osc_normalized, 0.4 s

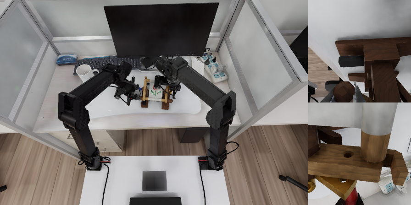R 369 -125 124, 34 -23 -91, 92 -9 37, 12. L 321 77 81, -5 -49 -87, 99 -11 0, 20. Camera -140 -10 833, 50 1 -87, 0 -100 -1

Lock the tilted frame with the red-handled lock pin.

[0.003, 0.042, 0.001, 0.000, 0.000, 0.000, 1.00, 0.000, 0.000, 0.000, 0.000, 0.000, 0.000, 0.85]
